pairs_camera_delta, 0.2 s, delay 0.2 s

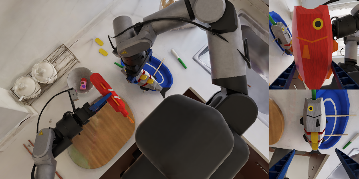R 37 -76 943, 22 33 92, 52 -83 17, 100. L -103 30 868, 76 -63 17, 9 -16 -98, 77. Camera 1240, 0 -21 -98

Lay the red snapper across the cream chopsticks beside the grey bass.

R: position x=+0 y=+0 z=+0 rotation rx=+0.0 ry=+0.0 rz=+0.1 grip=+1 | L: position x=-13 y=-8 z=+1 rotation rx=-2.6 ry=+4.6 rz=-4.9 grip=-41
